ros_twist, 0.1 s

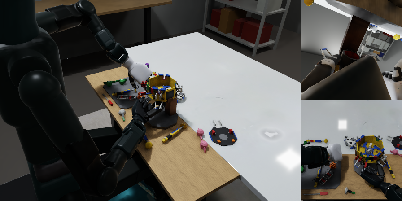R 466 -50 96, 99 16 2, -14 92 -36, 42, tips -28 49 215, -21 106 209, -28 67 143, -46 80 131, -69 90 130. L 472 131 65, 23 15 -96, 54 -84 0, 50, tips 5 58 219, -1 125 214, 16 74 153, 34 84 140, 58 94 142. Camera -34 -789 747, 42 69 -58, 85 -52 -1

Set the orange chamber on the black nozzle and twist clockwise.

right_twist: {linear: {x: 0.000, y: 0.000, z: 0.000}, angular: {x: 0.00, y: 0.00, z: 0.00}}
right_gripper: {position: 0.000}
right_thumb: {thumb_x: 0.000, thumb_y: 0.000, thumb_z: 0.000}
right_index: {index_x: 0.000, index_y: 0.000, index_z: 0.000}
right_middle: {middle_x: 0.000, middle_y: 0.000, middle_z: 0.000}
right_ring: {ring_x: 0.000, ring_y: 0.000, ring_z: 0.000}
right_little: {little_x: 0.000, little_y: 0.000, little_z: 0.000}
left_twist: {linear: {x: -0.003, y: 0.005, z: -0.034}, angular: {x: -0.01, y: -0.09, z: -0.03}}
left_gripper: {position: 0.057}
left_thumb: {thumb_x: 0.000, thumb_y: 0.000, thumb_z: 0.000}
left_index: {index_x: 0.000, index_y: 0.000, index_z: 0.000}
left_middle: {middle_x: 0.000, middle_y: 0.000, middle_z: 0.000}
left_ring: {ring_x: 0.000, ring_y: 0.000, ring_z: 0.000}
left_little: {little_x: 0.000, little_y: 0.000, little_z: 0.000}
